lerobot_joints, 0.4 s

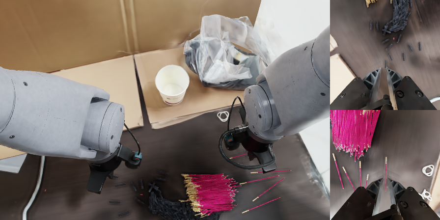R joints 21 -79 -87 -101 73 3 11, 340 -220 19, 0 0 -100, 99 12 0, 9. L joints -19 -84 65 -100 -63 18 -21, 343 89 42, 0 -1 -100, -92 39 0, 12. Camera 100 7 845, 41 -6 -91, -16 -99 0
{"right_j1.pos": 20.7, "right_j2.pos": -79.3, "right_j3.pos": -86.9, "right_j4.pos": -100.6, "right_j5.pos": 73.4, "right_j6.pos": 3.3, "right_j7.pos": 11.4, "right_grip.pos": 11, "left_j1.pos": -19.1, "left_j2.pos": -83.7, "left_j3.pos": 65.2, "left_j4.pos": -99.6, "left_j5.pos": -63.4, "left_j6.pos": 18.5, "left_j7.pos": -20.6, "left_grip.pos": 15}

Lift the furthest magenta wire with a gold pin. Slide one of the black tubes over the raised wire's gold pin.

{"right_j1.pos": 20.6, "right_j2.pos": -79.3, "right_j3.pos": -86.9, "right_j4.pos": -100.5, "right_j5.pos": 73.4, "right_j6.pos": 3.3, "right_j7.pos": 11.3, "right_grip.pos": 11, "left_j1.pos": -17.5, "left_j2.pos": -84.1, "left_j3.pos": 65.5, "left_j4.pos": -98.6, "left_j5.pos": -63.3, "left_j6.pos": 18.5, "left_j7.pos": -20.0, "left_grip.pos": 13}
